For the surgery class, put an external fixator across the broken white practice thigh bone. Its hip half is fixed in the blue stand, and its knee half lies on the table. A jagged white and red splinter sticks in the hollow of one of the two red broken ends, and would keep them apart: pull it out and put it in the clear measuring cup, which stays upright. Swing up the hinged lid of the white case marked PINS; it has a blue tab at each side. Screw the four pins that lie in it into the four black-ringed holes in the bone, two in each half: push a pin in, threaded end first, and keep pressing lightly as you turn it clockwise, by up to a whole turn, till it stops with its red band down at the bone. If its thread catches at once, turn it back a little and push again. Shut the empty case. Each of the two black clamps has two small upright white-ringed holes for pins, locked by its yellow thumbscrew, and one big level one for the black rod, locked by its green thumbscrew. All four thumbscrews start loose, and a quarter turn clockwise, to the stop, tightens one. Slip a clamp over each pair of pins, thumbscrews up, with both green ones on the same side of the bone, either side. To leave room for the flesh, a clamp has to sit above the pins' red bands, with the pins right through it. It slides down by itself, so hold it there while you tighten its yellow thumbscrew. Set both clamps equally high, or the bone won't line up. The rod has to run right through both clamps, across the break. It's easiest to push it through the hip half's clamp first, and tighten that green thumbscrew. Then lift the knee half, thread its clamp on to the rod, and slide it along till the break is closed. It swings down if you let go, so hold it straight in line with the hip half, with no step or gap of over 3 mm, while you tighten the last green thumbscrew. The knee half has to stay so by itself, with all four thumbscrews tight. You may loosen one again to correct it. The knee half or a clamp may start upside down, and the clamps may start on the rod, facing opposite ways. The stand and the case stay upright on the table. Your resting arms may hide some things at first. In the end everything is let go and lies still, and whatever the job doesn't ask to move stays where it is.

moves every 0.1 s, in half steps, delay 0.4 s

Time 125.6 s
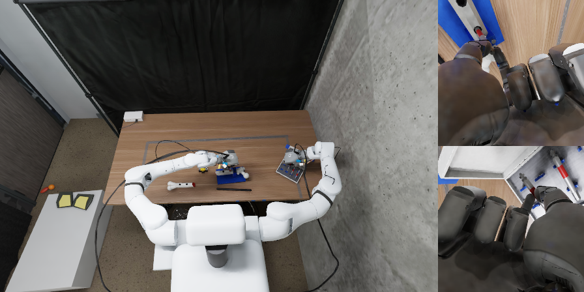C557 R610830427530593521582486445004e611735345 L513813416491597525585494552004e401739361

L496502504500534502499
L496502504500534502499
L496502504500536502499
L498502504500536502499
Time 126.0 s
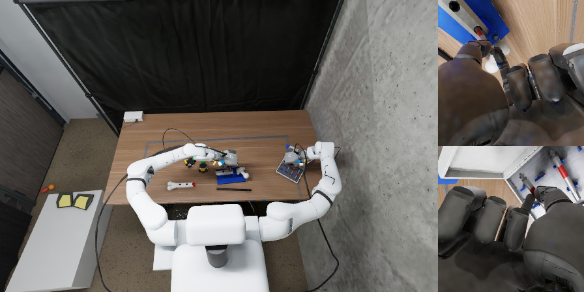C557 R610830427530593521582486445004e611735345 L513813416498597526596494529004e406734366

L498502504500536502499
L498502504500534502499
L498502504500534502499
L498500504500520502499
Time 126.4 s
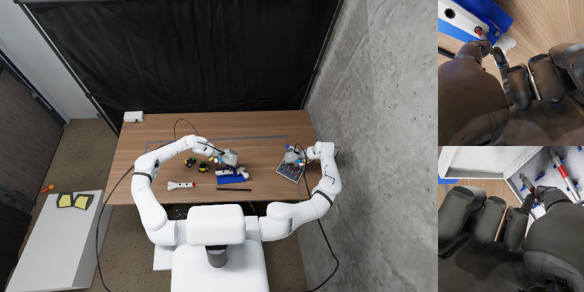C557 R610830427530593521582486445004e611735345 L513813416505597526600494503004e416730371

hold
hold
hold
hold
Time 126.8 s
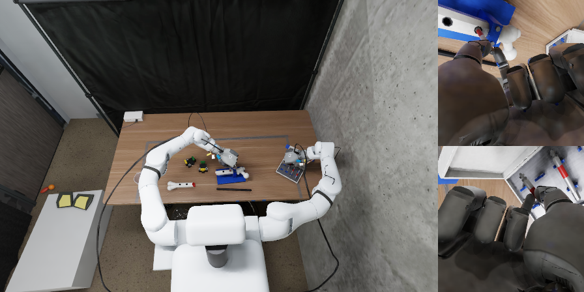C557 R610830427530593521582486445004e611735345 L513814416510597524598494482004e426727375

L498500502502500500517
L498500502502500500517
L500500502500500500511
L504498498
hold
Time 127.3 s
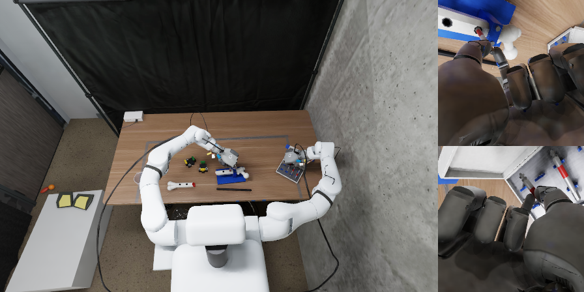C557 R610830427530593521582486445004e611735345 L512814416510597524598495482006e427726375

hold
hold
L500500500500484500500
L502502500500468502500
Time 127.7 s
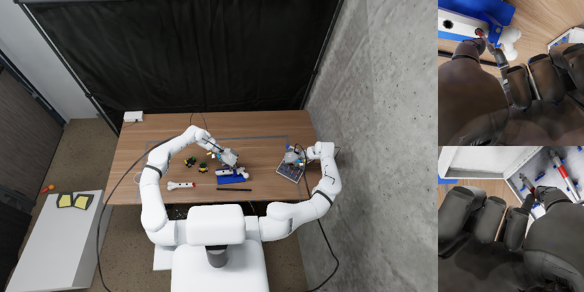C557 R610830427530593521582486445004e611735345 L512814416509597524598495482016e426726375

L500502500498464502500
L502500496498464500500
L502500498500462500500
L500500496498462502500
L502498492498464502500
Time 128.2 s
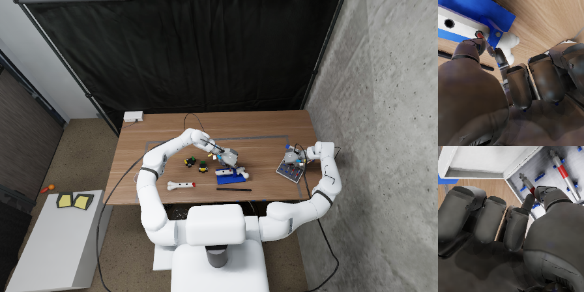C557 R610830427530593521582486445004e611735345 L512814417503597525600497500016e419729372

L504498494500464500500
L504500492500464500500
L505500490498462500500
L505500490498462500500
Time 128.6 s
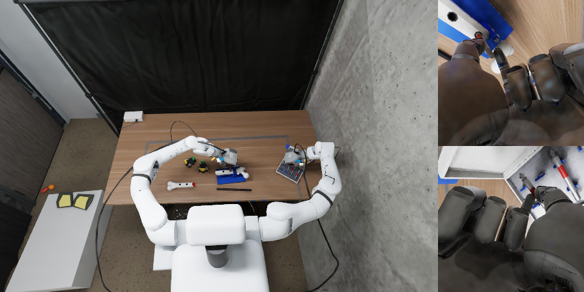C557 R610830427530593521582486445004e611735345 L512814418494597524596499527016e409734368

L505500490500464500500
L507500490500464500500
L506500492498462500500
L506500492498462500500
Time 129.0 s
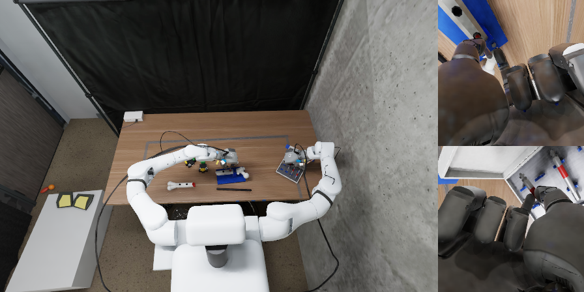C557 R610830427530593521582486445004e611735345 L512813418487597522585500553016e404738363

L509500490500464500500e519544489
L511500489500464500500e527546491
L511504489498464498500
L511504491498464498500
